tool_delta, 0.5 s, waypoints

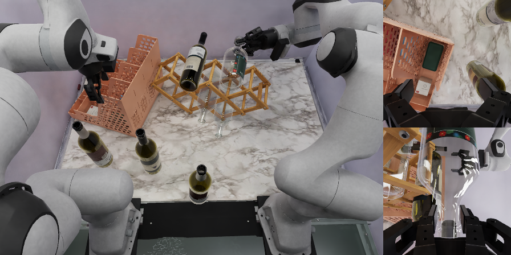R 188 665 748, -94 -4 -35, 5 -100 -3, 30. L -280 620 493, 0 100 1, 2 1 -100, 85. Camera 935, 1 87 50, 100 -1 0

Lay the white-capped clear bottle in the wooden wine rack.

R502471500501500499471
